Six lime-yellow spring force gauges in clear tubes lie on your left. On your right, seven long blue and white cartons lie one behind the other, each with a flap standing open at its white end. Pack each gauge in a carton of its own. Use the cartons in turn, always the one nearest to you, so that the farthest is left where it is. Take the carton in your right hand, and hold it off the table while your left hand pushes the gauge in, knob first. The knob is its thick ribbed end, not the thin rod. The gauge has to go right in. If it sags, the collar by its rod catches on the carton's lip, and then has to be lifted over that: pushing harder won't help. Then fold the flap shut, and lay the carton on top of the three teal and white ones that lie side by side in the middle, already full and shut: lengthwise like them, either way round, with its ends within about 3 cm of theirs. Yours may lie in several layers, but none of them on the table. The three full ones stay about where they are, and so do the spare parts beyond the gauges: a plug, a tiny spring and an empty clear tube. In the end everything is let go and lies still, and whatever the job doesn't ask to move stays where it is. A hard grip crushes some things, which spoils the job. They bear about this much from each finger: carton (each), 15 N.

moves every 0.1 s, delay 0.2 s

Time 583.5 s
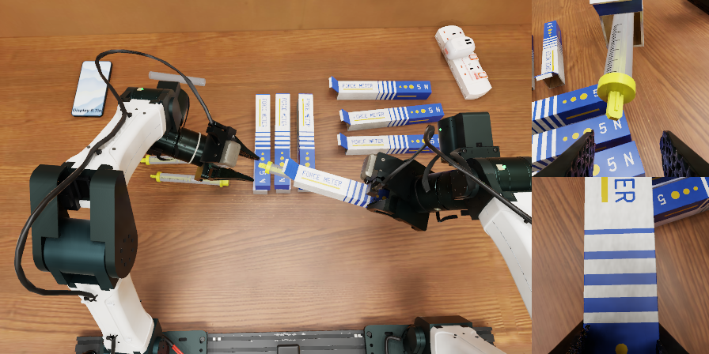C570 R549664295453587516532500595032 L495668311589540480472515405039

L503496501504501496500
L503497501503501496500
L502497501502501497500
L502498500502501497500
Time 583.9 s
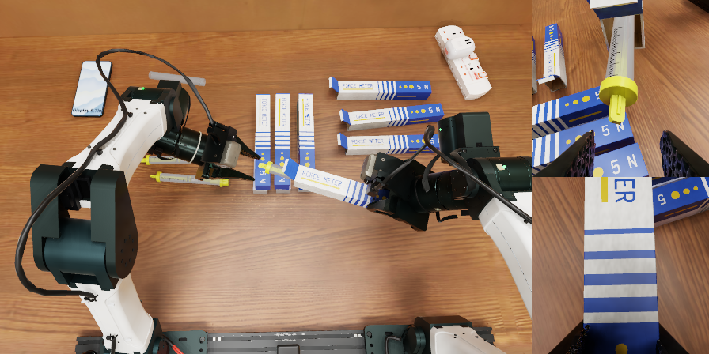C570 R549664295453587516532500595032 L495667311590539480472517406039

hold
hold
hold
hold
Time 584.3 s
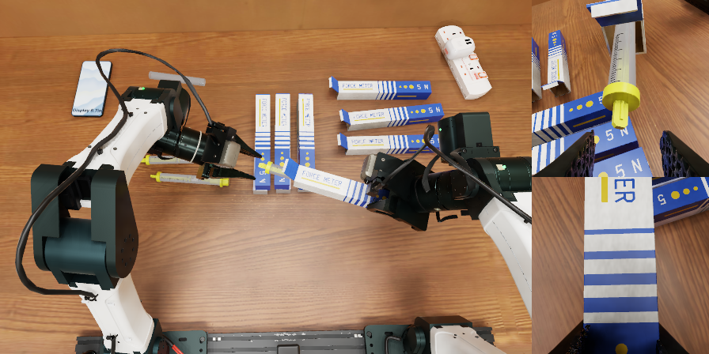C570 R549664295453587516532500595032 L495667311591538480471520406039

hold
hold
hold
L502499500499500499483
L505497500499500498483
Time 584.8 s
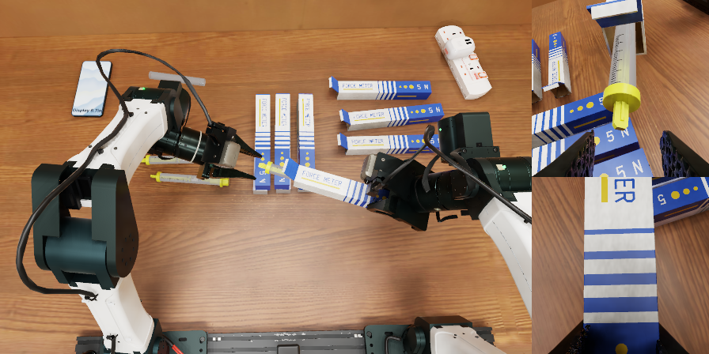C570 R549664295453587516532500595032 L496667311591537480471520406039

L507495500499500497492
L505494501499500497500
L503495502499500498492
L502497502500499499492
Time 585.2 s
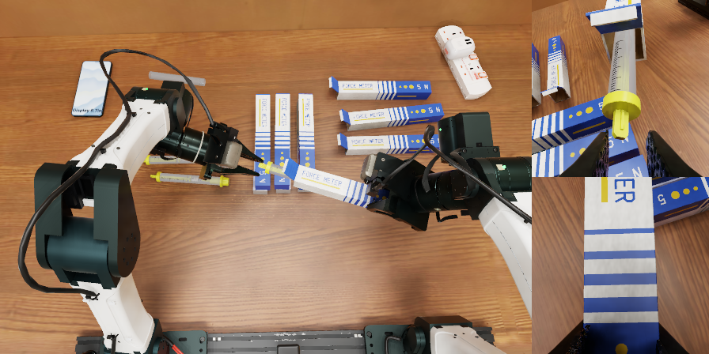C570 R549664295453587516532500595032 L497666311591535479471520406023

L502498501500500499488
L502498500500500499492
L501498500
L501498500
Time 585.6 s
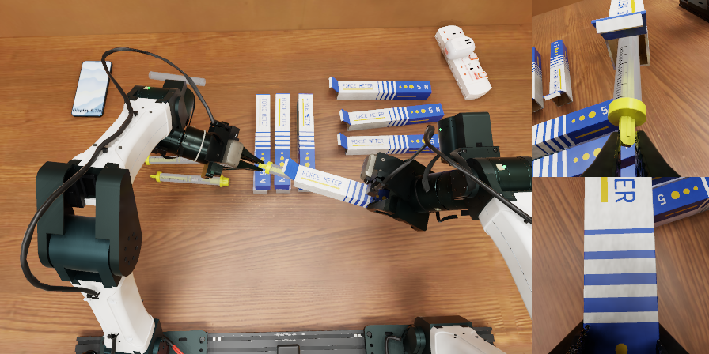C570 R549664295453587516532500595032 L498666311592534479471520407007

L504498499
L506497498500501499500
L507496496499501498500
L507496496
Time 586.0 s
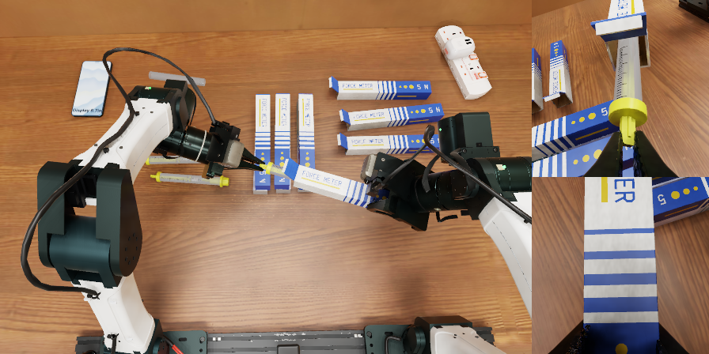C570 R549664295453587516532500595032 L499666311592534479470522407007

L508496496498501498500
L508496495497501499500
L508496495496501499500
L507496496495500499500
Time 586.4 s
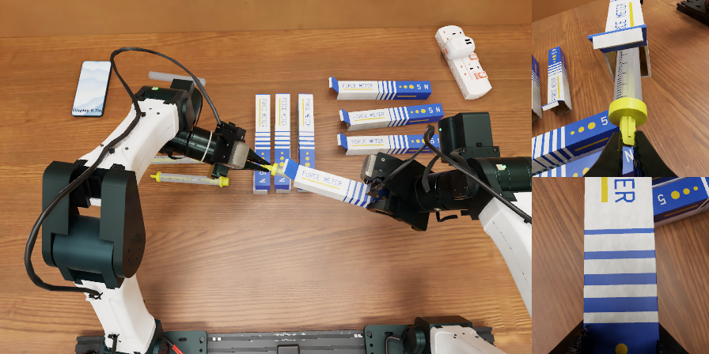C570 R549664295453587516532500595032 L501665310592533477468522408007

L507496497494499500500
L508496497493499500500
L508496497493499500500
L508496497493499500500
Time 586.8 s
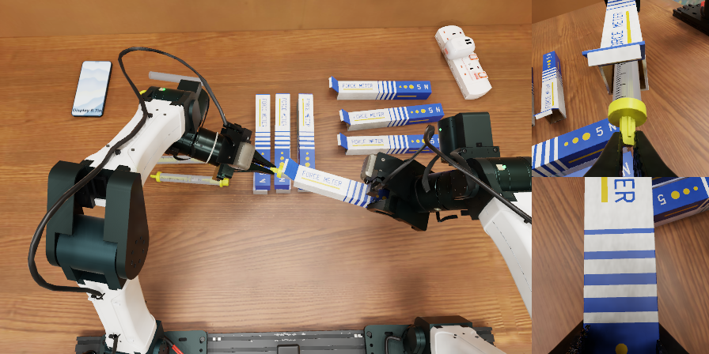C570 R549664295453587516532500595032 L504665308591532474468518407007

L508496497493499500500
L509495497493499499500
L509495497493499499500
L509495498493499499500
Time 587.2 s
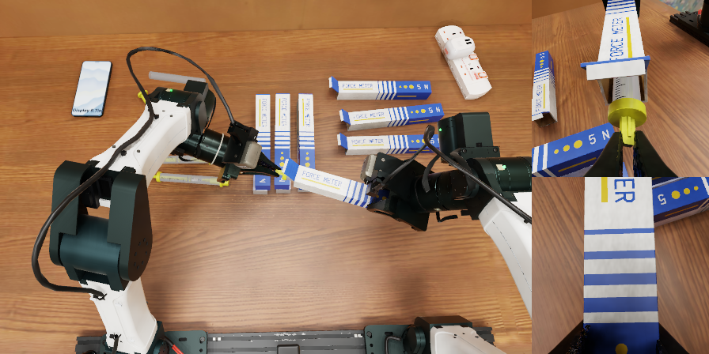C570 R549664295453587516532500595032 L506664307591531472467512406007

L509496498493499500500
L508497498493499500500
L508497500495499500500
L507496502497499499500
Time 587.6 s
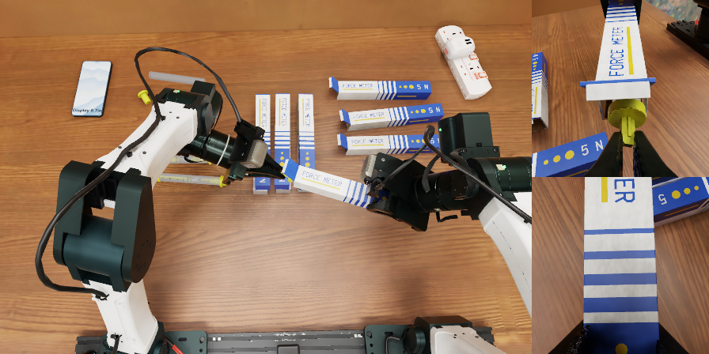C570 R549664295453587516532500595032 L509664306591530470467506406007

L506496503499499498500
L505496504
L506496502497499499500
L508496499494499500500
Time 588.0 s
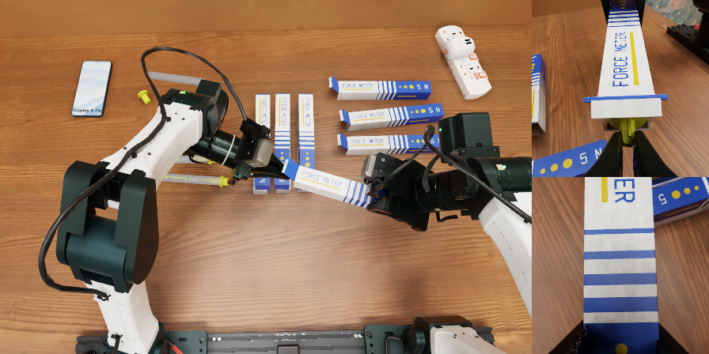C570 R549664295453587516532500595032 L511664307591529470467506406007

L508496498493499501500
L508497497492499501500
L508497497492498501500
L507497498492498501500
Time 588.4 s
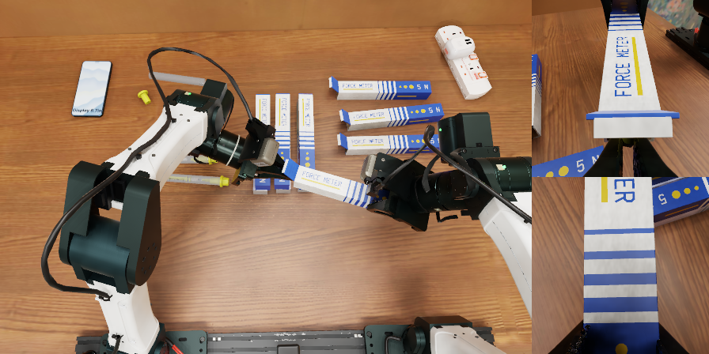C570 R549664295453587516532500595032 L513664305591529469467501406007

L507497495490499502500
L506497494490499502500
L507497496492499502500
L504497498494499501507
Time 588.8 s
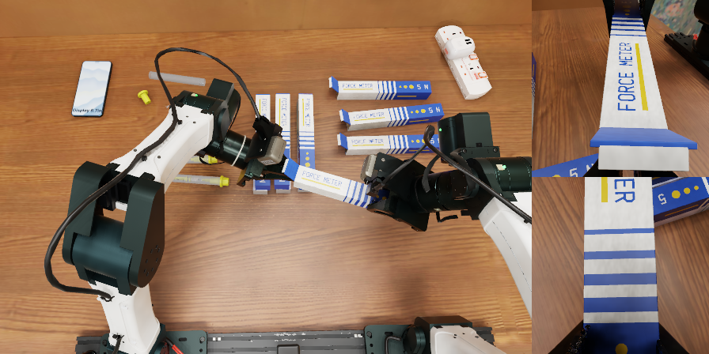C570 R549664295453587516532500595032 L515663305590528467467495406007

L502497499496499501507
L501497500498499500505
L501497500
L501497499
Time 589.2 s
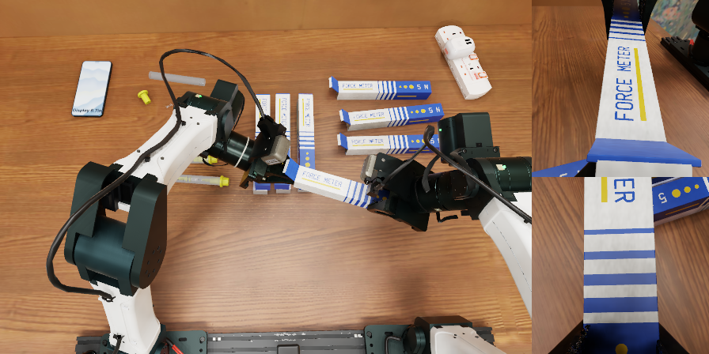C570 R549664295453587516532500595032 L516663304590528467468491406013

L501497499
L501497499
L501498499
L501498499
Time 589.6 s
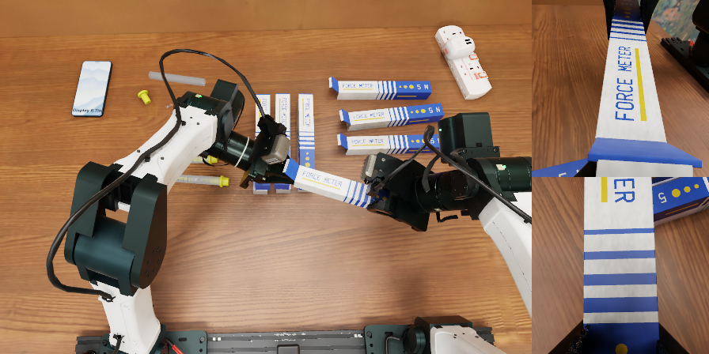C570 R549664295453587516533500595032 L516663304590528467469490406013

L501498499
L501498498
L501498498
L500498498
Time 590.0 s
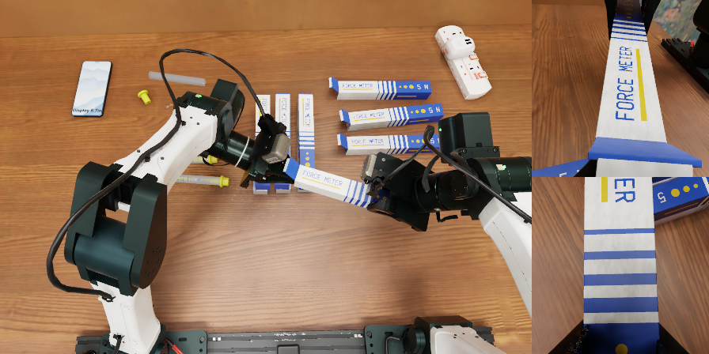C570 R549664295453587516533500594032 L516663305590528467469489406013

L500498498
L500499498
L500498498
L500500500
hold
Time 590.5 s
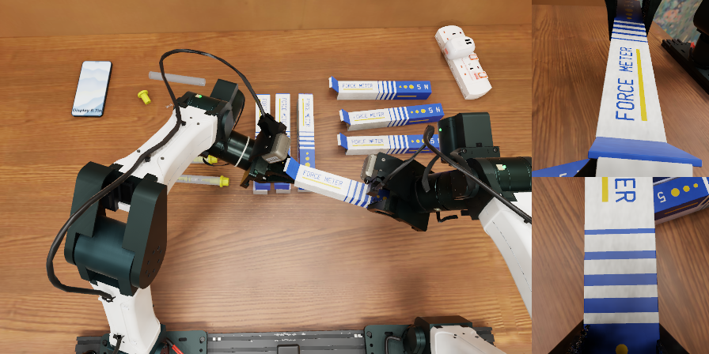C570 R550664295453587516532500595032 L516663305590528467469489406013

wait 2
L498500500504501499500
L496500500507502498500
L482502505514501497500
L468503510520501496500
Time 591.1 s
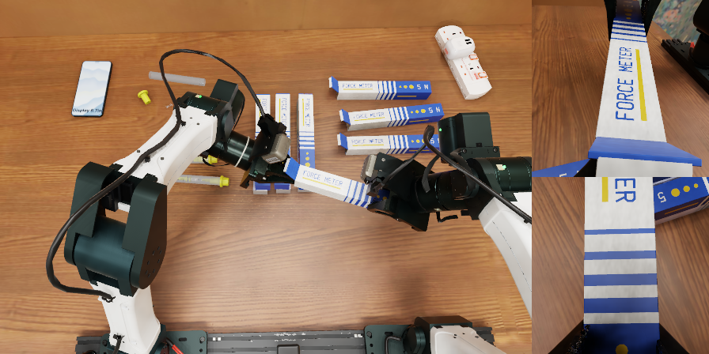C570 R550664295453587516532500595032 L516663304590528467468491406013

L471504510517500497500
R502501501 L465508515520499500500
R504502501499502498500 L463511515520499502500
R504502501499502497500 L466504513519499508493
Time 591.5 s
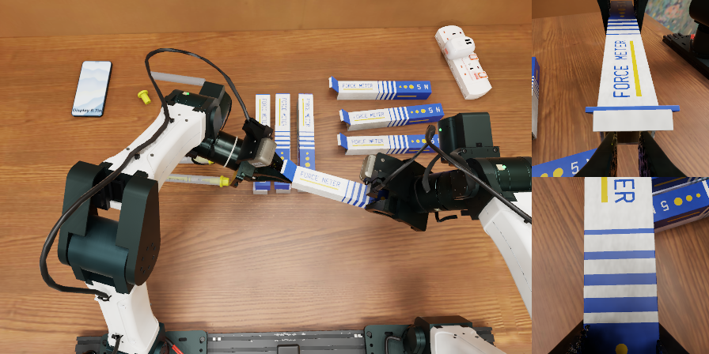C570 R548664295450585516531500595032 L510662305592527470467505406013

R504502501499502497500 L471496511517498513493
R504502501499502498500 L478488507515498517500
R503501501 L478484508514497519500
R502501501 L486473506506495521500
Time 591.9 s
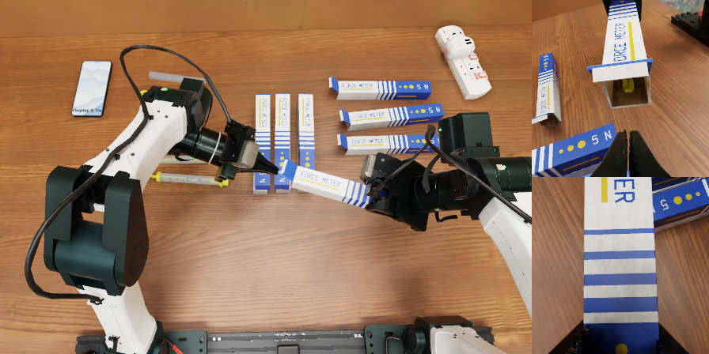C570 R549664295451586516531500595032 L504659307590537476467520408003

L494460503499493522500
L510458500496491522500
L524463498497491520500
L524486498496492516500
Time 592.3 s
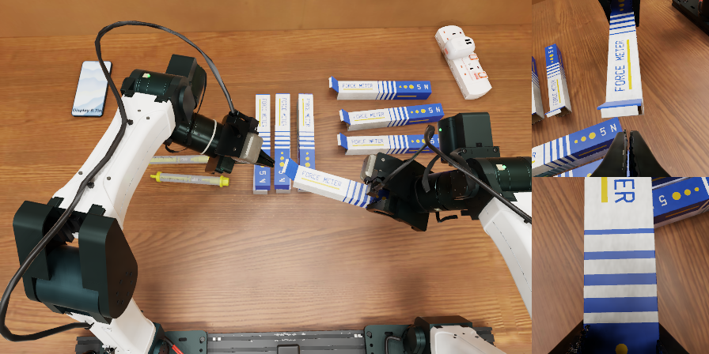C570 R549664295452586516532500595032 L506645306583551479466517407003

L516505502496492513500
L509515506497493510500
L505516506498493509500
L502517504498495507500
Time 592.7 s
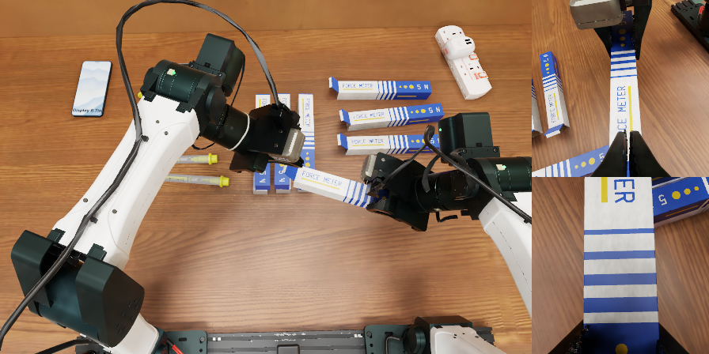C570 R549664295452587516532500595032 L515642303580556480467513406003

L500516504499497506500
L499514506500497505500
L499514507500498505500
L499516506500498505500
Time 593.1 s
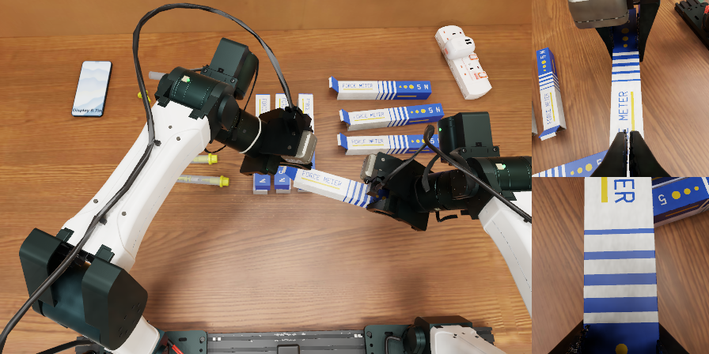C570 R549664295452587516532500595032 L518644303580557479468511406003

L500517507500499505500
L498517507499498505500
L496516508499498505500
L495517509499497505500
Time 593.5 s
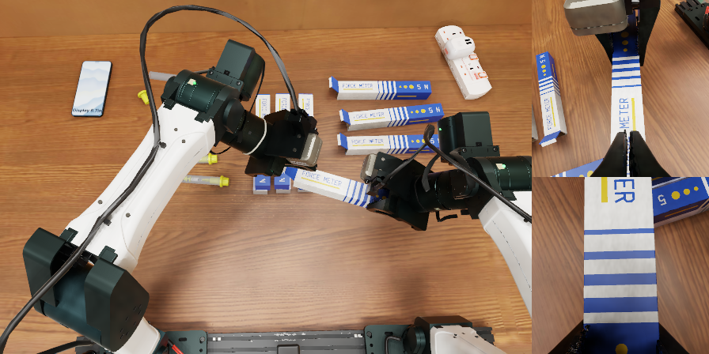C570 R549664295452587516532500595032 L520644302580557478466512407003

L495517509499497505500
L494517508498497505500
L494515508498497505500
L495514508499498505500
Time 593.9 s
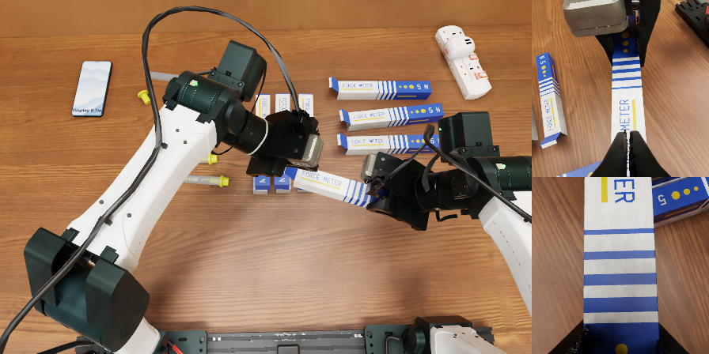C570 R549664295452587516532500595032 L520645302580557479466512407003

L496512506499498504500
L496506504
L497502503
L498500502
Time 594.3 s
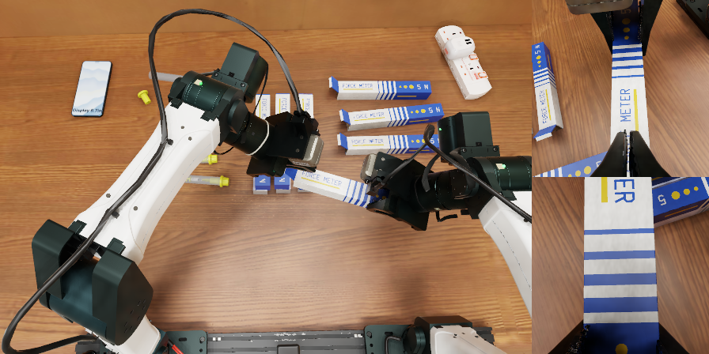C570 R549664295452587516532500595032 L519649303578559479467509406003

L498499502
L499499501
hold
hold
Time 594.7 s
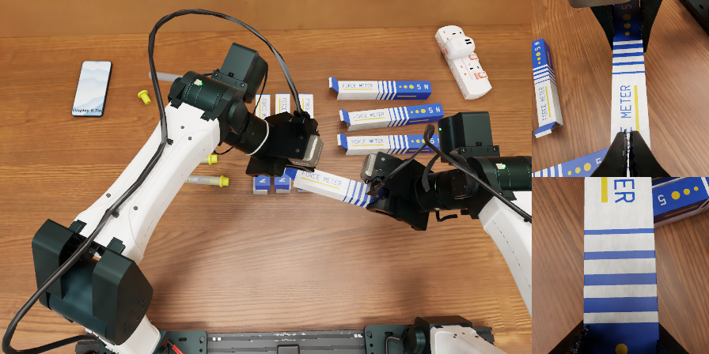C570 R549664295452587516532500595032 L519649304577560479467509406003

hold
L493504505502500500500
L485508509503500500500
L483510509504500500500
L485511506504501500500
L488511503504502500500
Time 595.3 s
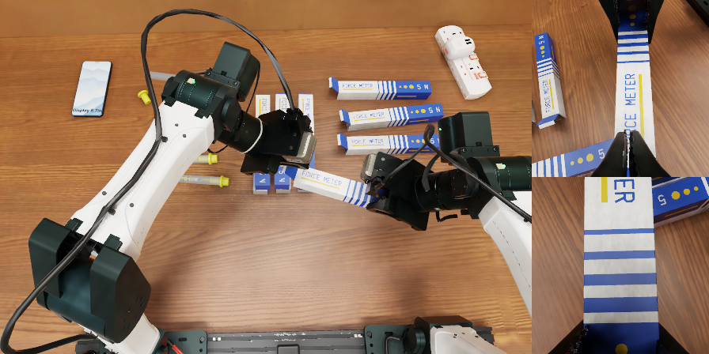C570 R549664295452587516532500595032 L515650306578560482470510405003

L489510503505503499500
L489510504505502499500
L490510504505502499500
L493511503504502499500
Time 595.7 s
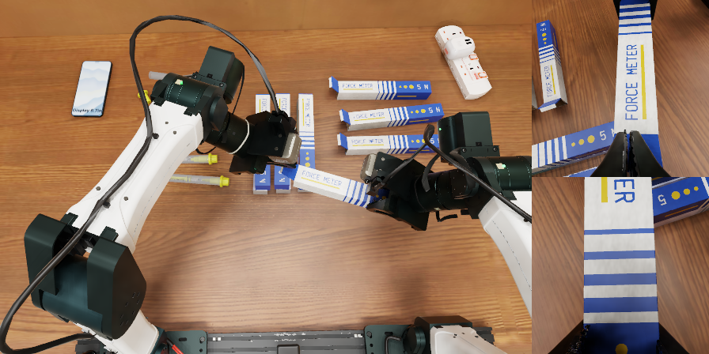C570 R549664295452587516532500595032 L511654307578561483470512405003

L495511502504502499500
L497513501504502499500
L499515500503501499500
L505514496501502499500
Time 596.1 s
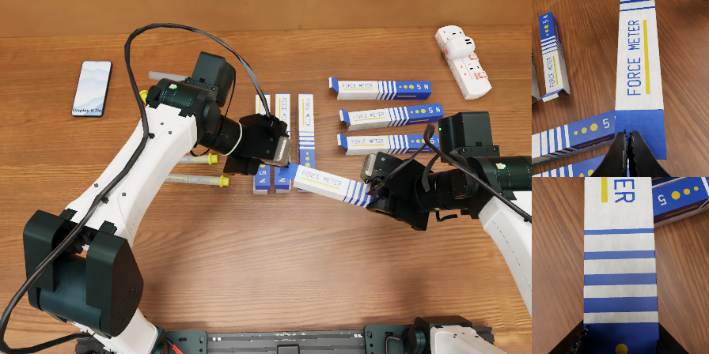C570 R549664295452587516532500595032 L509659309578561485470515406003

L510513492499502500500
L513509491498502500500
L514507490497501500500
L515504489497502500500
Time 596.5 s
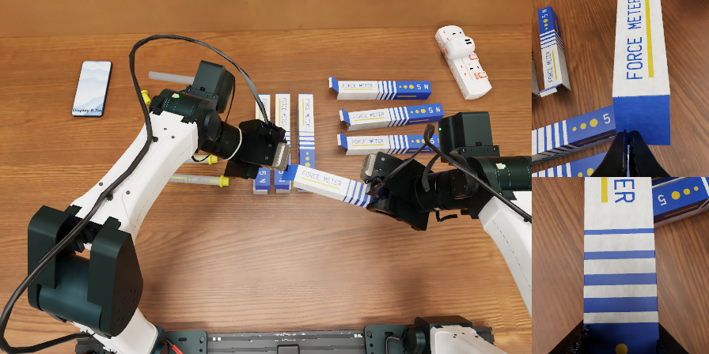C570 R549664295452587516532500595032 L509663309578560486471517406003

L515502489496502500500
L512500491498502500500
L509501493500503500500
L499501498502503500500
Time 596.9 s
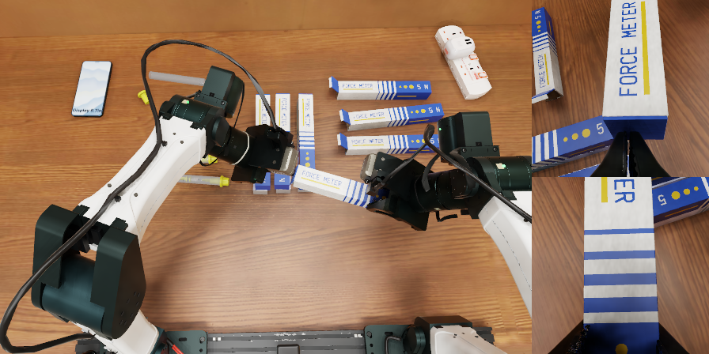C570 R549664295452587516532500595032 L512664307578560484470515406003

L492501502504503499500
L489501504506503499500
L483493504503502500500
L479484500499501501500
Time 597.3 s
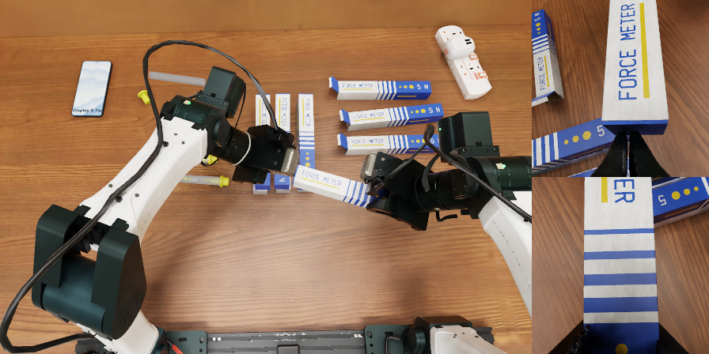C570 R549664295452586516532500595032 L511664308579560486470518406003

L487483502
L497484508506502498500
L502489505505503499500
L503490503504503499500
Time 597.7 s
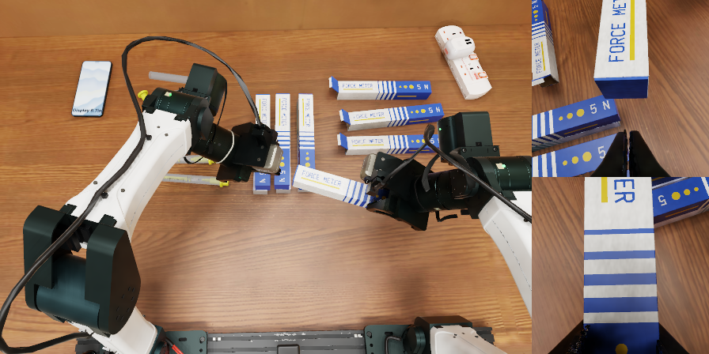C570 R549664295452586516532500595032 L505663307577561484470513405003

L503491504504502499500
L503492503504502499500
L502494502503502499500
L502496501
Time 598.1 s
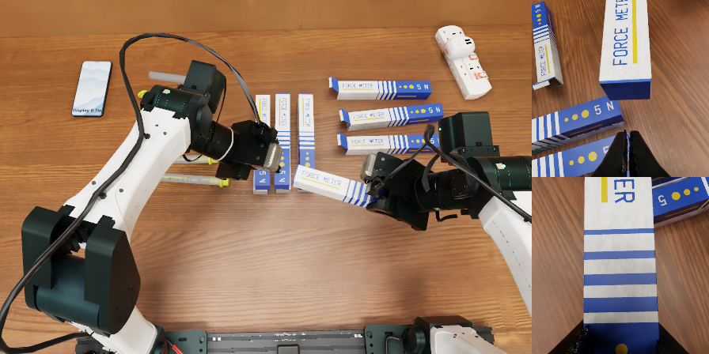C570 R549664295452586516532500595032 L505661308578561484469515406003

L502498500
hold
hold
hold
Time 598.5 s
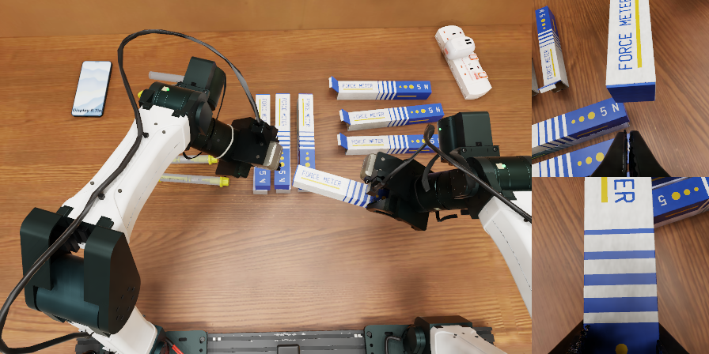C570 R549664295452586516532500595032 L505660309578561485468517407003

R497500502500504499500 L497501502499499501511
R494500504500508500500 L493501504500498502511
R486500510500515500500 L484503510501497504520
R479501512499521499500 L475505515502495506515
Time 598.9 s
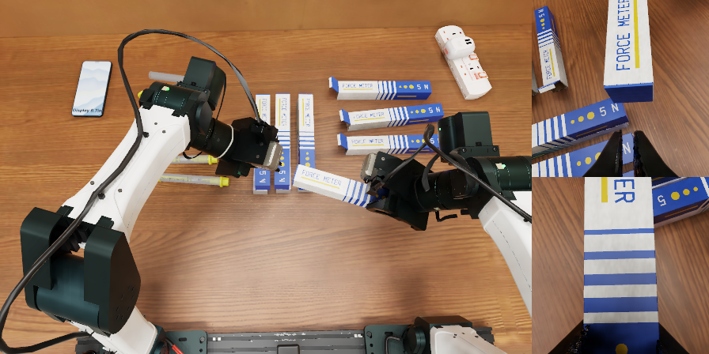C570 R548664297452586517534500594032 L505660309577561484468516407013

R473502512497526499500 L467507519502494508518
R472506513495530500500 L465509518502494509511
R473508515494532500500 L464510517502494509505
R474511516493534499500 L464510516502494509500
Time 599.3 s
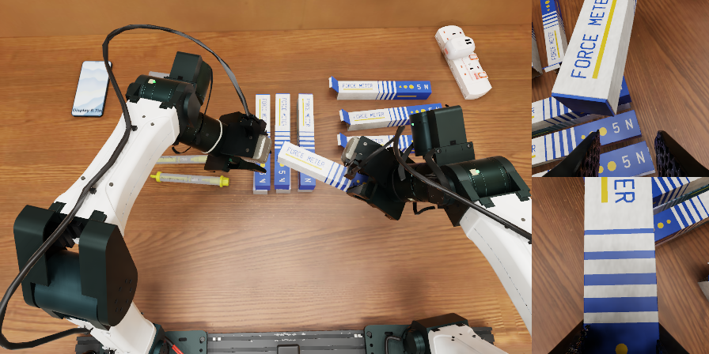C570 R537661303454584529549497587032 L497661313574566488472514405038

R475513519493534498500 L463510515502495509500
R475507525496535498500 L462510513502495509500
R474500530499535499500 L462510512501495510500
R473498531501535499500 L461510510501495510500
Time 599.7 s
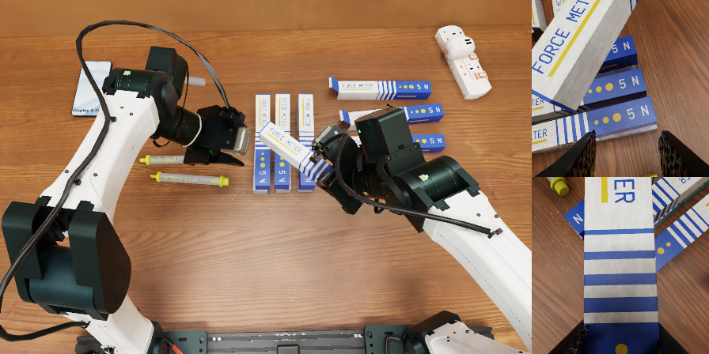C570 R525665307463586534569502572032 L487663317570571493477513404038

R473498531501535499500 L461510509501496510500
R473498531502535499500 L460510508500496510500
R474497531503534499500 L460510507500496510500
R475498529503534499500 L460510506500496509500
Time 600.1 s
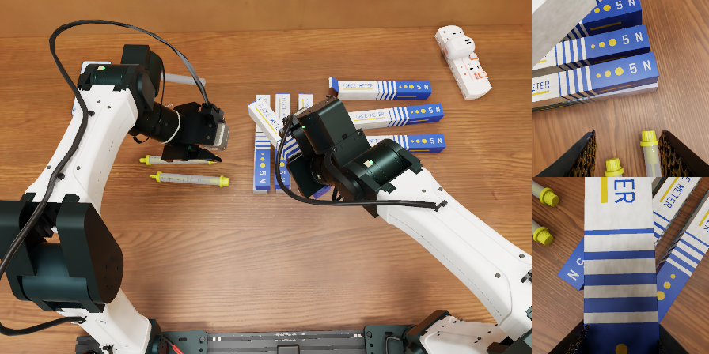C570 R512664315473587541587503550032 L476666320564577496481511402038

R475502528503533499500 L459510503499497509500
R475505528504533499500 L459510502498497509500
R481514524504531499500 L459510501498497509500
R487522520505530499500 L459510500498497510500
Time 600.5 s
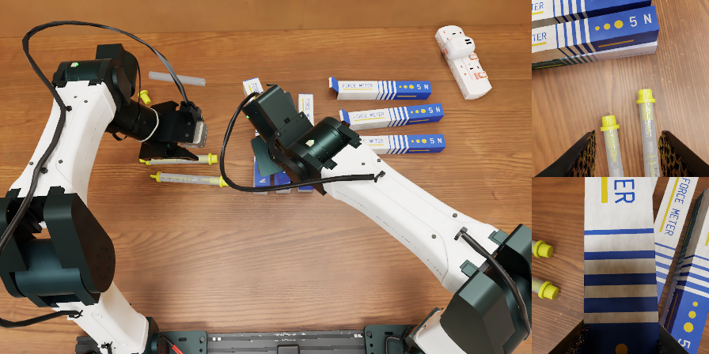C570 R501665322486588545597503524032 L464668321558582498485508402038

R496528513505523498500 L461509498498497509500
R501529509505516498500 L465508497498498508500
R503524507505510498500 L470508497498498507500
R507525502503506496500 L474507497499499506500
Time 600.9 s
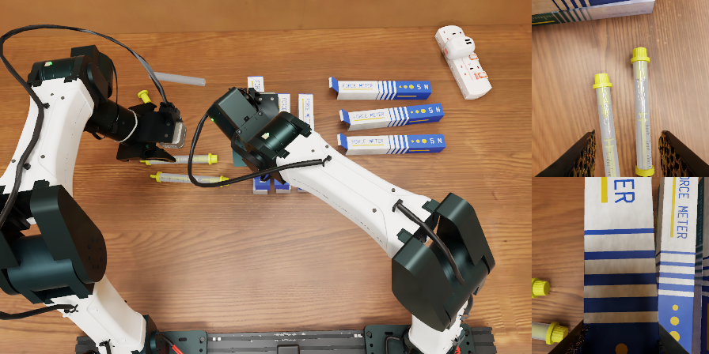C570 R495673327495588548600504503032 L453670321552585498488505401038

R509528498501504494500 L477506496498499506500
R509527497501504494500 L479505496498499505500
R509524497501503494500 L481505497498499504500
R508521497502503494500 L483504497498499504500
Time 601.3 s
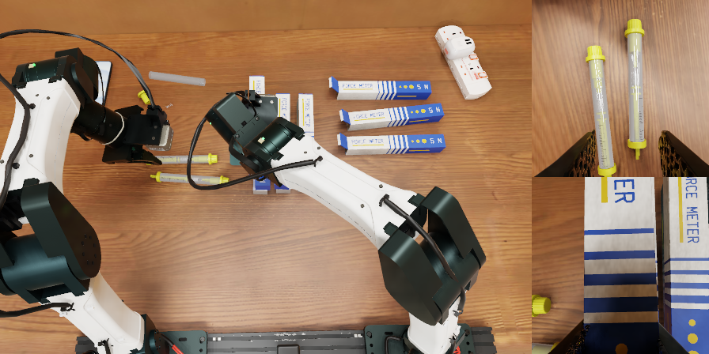C570 R494678328495587549600506499032 L447671320548588497488503401038

R508519497502503494500 L486504497499499503500
R508519497501502494500 L486503497499499503500
R508519497501502494500 L486503497499499503500
R508519497501502494500 L485504496498498503500
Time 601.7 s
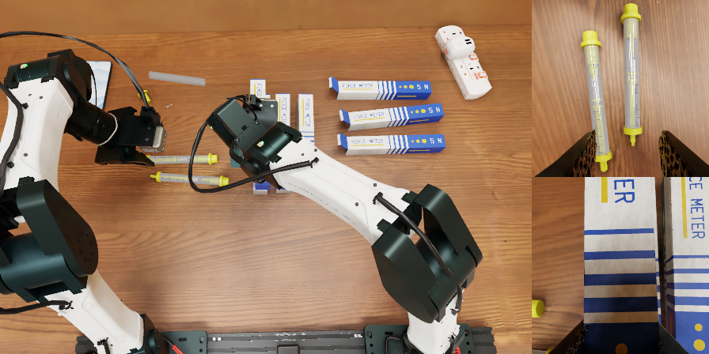C570 R494680328495587550600506499032 L444672320547588496489502401038

R509517496501502494500 L488503497498499503500
R509515496501502494500 L491503498498499502500
R508513496501502494500 L493503499
R508512497501502494500 L494503498
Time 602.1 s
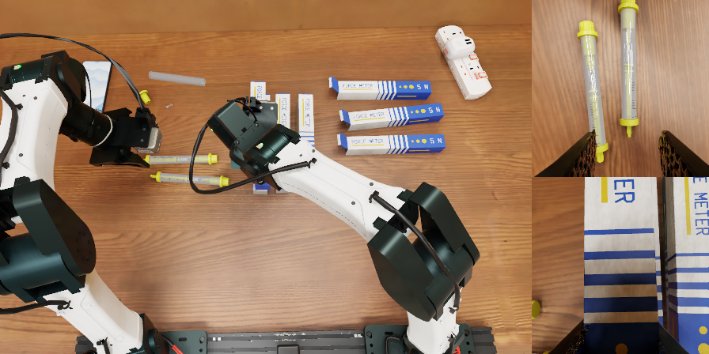C570 R494682328496587549600506499032 L442672319546589496489501401038

R508512497502502494500 L494502498
R508512497502502494500 L494502498
R507510497501502495500 L495502498
R505506499501502497500 L497502499
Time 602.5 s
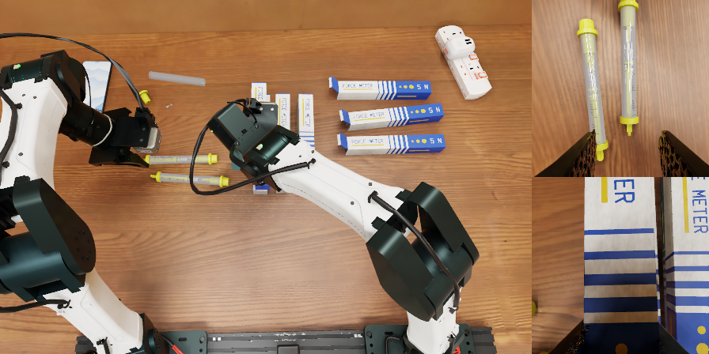C570 R495684327499587550600503498032 L441672319545589496489500401038

R503502500 L498501499
hold
hold
hold
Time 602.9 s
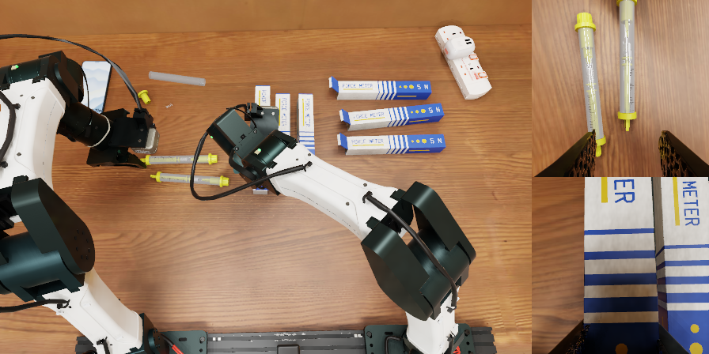C570 R497685327501586551600500497032 L440672319544589495490500401038

hold
hold
R499500500500499500514
R499500500500499500510
R499500500499499500505
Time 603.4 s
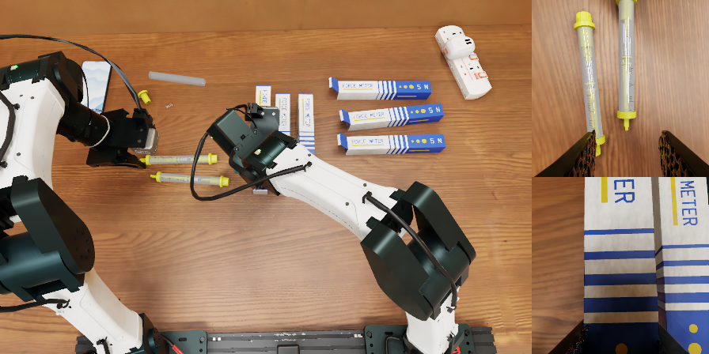C570 R497685327501586551600501496040 L440672319544590495490500401038

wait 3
R499491500501499502500
R498482501503499504500
R497468502505499506500
R496455502507499508500
R496446502509499510500
R497442502509499511500
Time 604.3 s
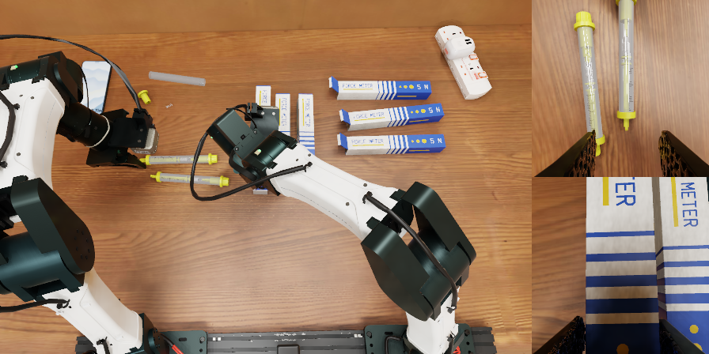C570 R496681328499585553600503496043 L440672319544589495490500401038

R502453501507495508500
R507465501504491505500
R520474502502484502500
R530478504501478501500
